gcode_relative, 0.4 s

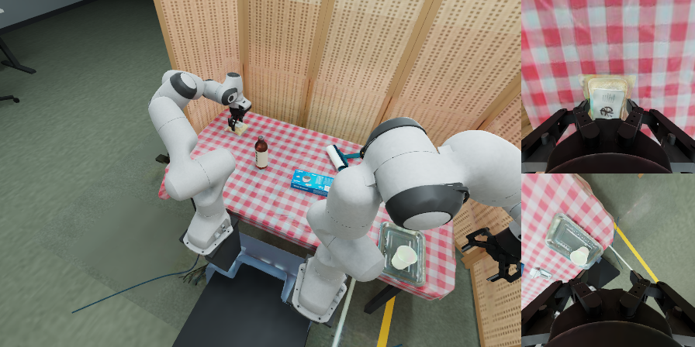R 167 -636 260, -20 18 -96, -67 -75 0, 85. L 603 513 34, -1 1 -100, -100 3 1, 71. Camera -414 -214 1030, 57 32 -76, 48 -88 0

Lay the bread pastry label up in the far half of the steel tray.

T2 G91 G1 X-0.2 Y-0.1 Z0.0 A0.1 B-0.1 C0.2 S63.6
